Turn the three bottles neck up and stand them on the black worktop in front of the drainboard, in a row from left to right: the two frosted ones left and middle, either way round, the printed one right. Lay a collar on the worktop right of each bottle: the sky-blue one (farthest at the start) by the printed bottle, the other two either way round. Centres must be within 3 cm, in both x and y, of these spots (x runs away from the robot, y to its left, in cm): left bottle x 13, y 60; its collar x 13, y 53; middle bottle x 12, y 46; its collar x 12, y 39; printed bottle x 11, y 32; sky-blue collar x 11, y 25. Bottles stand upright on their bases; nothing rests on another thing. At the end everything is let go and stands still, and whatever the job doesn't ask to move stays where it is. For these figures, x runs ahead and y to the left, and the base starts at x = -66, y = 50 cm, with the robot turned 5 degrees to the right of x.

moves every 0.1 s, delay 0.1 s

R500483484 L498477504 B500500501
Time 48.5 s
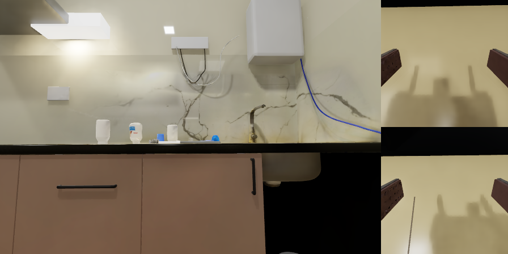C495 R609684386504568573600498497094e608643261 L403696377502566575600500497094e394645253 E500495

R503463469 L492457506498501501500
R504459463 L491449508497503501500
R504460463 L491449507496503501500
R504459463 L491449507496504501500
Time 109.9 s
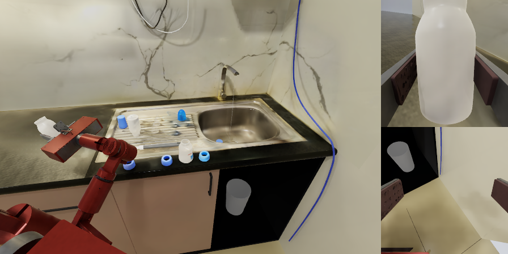C534 R620662287530567567592498461094e556631185 L376592383412507547545483588048e418632306 E523534

L547501510506516516490e460506487
L552510505505519515490e459504486
L554518498505521514490e459502485
L553526490503522512490e460500485
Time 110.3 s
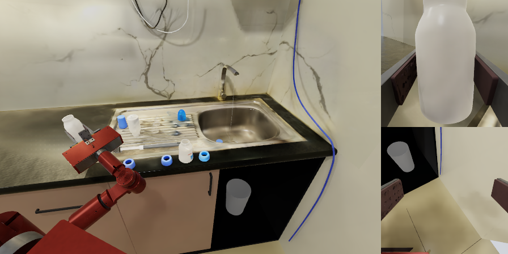C534 R620662287530567567592498461094e556631185 L398595385429483568570488570048e402634301 E523534

L548532484501521510490e464497486
L541533481500519508490e469496488
L532530480499517506490e474496490
L523524482498513504490e480496492
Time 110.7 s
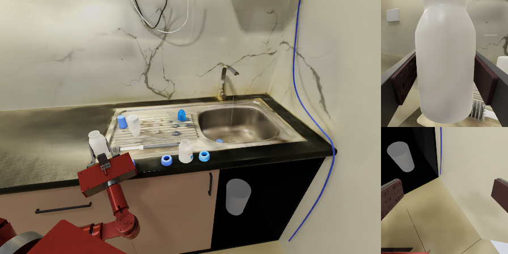C534 R620662287530567567592498461094e556631185 L416608378454476585588496547048e389634296 E523534

L513515488498507503490e489497495
L504505496e496499498
hold
hold
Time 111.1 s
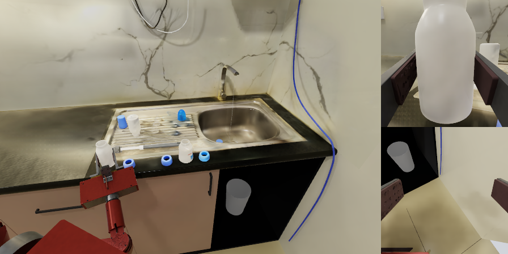C534 R620662287530567567592498461094e556631185 L419612375459476588591500542048e386633294 E523534

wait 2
L500505499
L500512498
L500514498
L500510499
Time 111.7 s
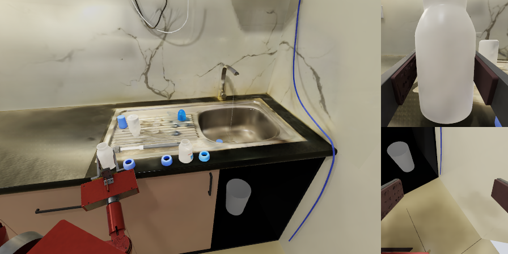C534 R620662287530567567592498461094e556631185 L420616375460476589591500541048e386633293 E523534

L500506500
L500503500500500500526e501502493
L500501500500500500526e500501493
L500500500500500500515
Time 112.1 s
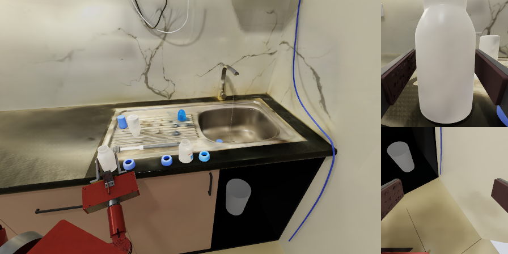C534 R620662287530567567592498461094e556631185 L420618375460476588591500541073e386634292 E523534

hold
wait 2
L502483495500500500509
L504466490500500500509
L505453487501500499515
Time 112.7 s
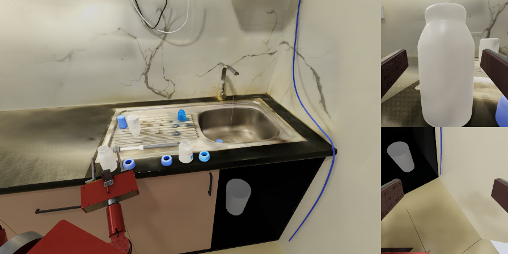C534 R620662287530567567592498461094e556631185 L420611372460476588591501542082e387634292 E523534

L506447486501500499512
L504468492
L501492498e504502494
Le501502492
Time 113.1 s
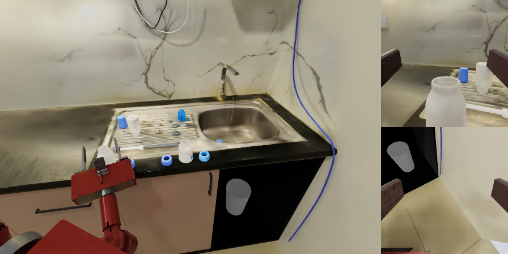C534 R620662287530567567592498461094e556631185 L422598369460476588591499541093e390635293 E523534

hold
hold
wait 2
L501498506498499500500e505500502
L502495523495496501500e520502510
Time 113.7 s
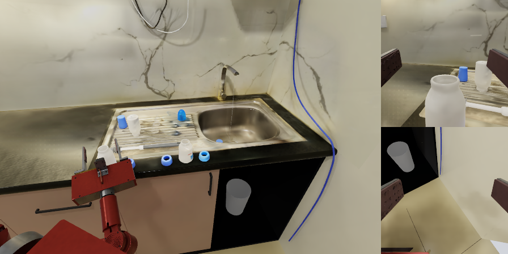C534 R620662287530567567592498461094e556631185 L422598370459476588591500542093e394635293 E523534

L503492545492492500500e538502520
L505490561488491497500e556499529
L508488569484494493500e566492534
L513488570482499489500e570484535
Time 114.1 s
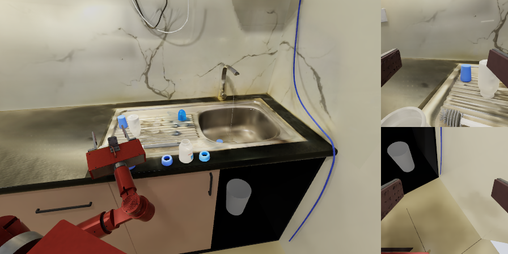C534 R620662287530567567592498461094e556631185 L424594393449494586586506551093e412633302 E523534

L520490563483504487500e567477531
L528490553486508486500e562473526
L529491539490509488500e548474518
L520494522494507492500e529482510
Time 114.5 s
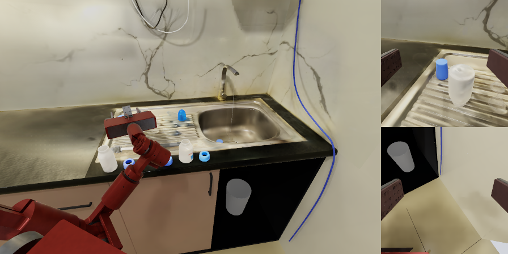C534 R620662287530567567592498461094e556631185 L434590416459521589591501542093e435626313 E523534

L509497508498503497500e511492504
L501498501
hold
hold
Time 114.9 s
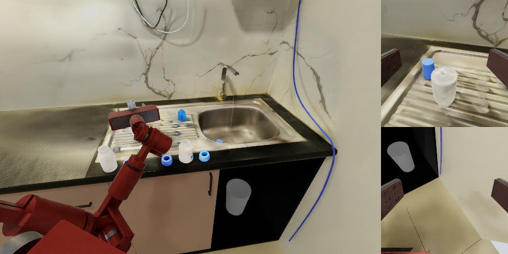C534 R620662287530567567592498461094e556631185 L436589418462523589592499539093e440623315 E523534

hold
L500506501500500500484
L499512502500500500484
L499514503500500500494e483504503
L498514503e481503506
